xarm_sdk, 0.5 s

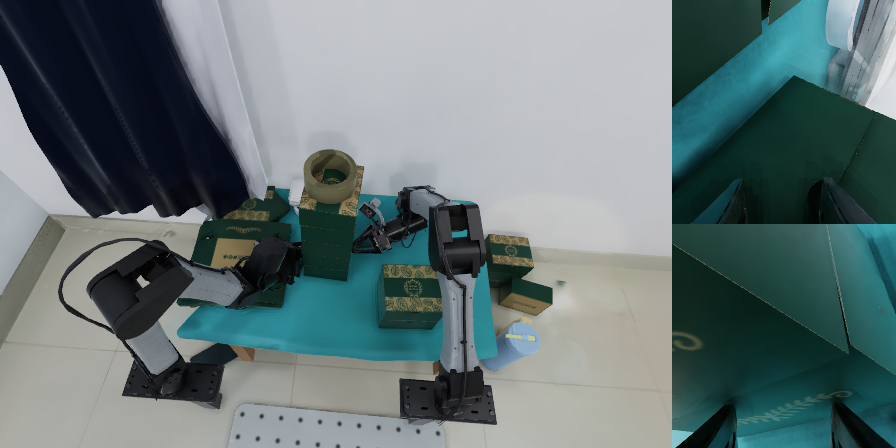R 362 -90 41, -31 88 -36, 71 -4 -70, 44. L 330 54 53, 73 -44 -53, 57 -3 82, 34. Camera -131 -46 909, 54 2 -84, 7 -100 2
right.set_servo_cartesian([362.5, -90.1, 41.3, -117.1, -37.7, 37.0])
right.set_gripper_position(379)
left.set_servo_cartesian([330.3, 54.1, 52.5, 122.7, 13.0, 67.3])
left.set_gripper_position(297)

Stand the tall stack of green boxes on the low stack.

right.set_servo_cartesian([356.6, -75.7, 113.2, -110.4, -43.0, 30.9])
right.set_gripper_position(378)
left.set_servo_cartesian([315.4, 21.2, 112.9, 119.2, 16.6, 59.5])
left.set_gripper_position(291)
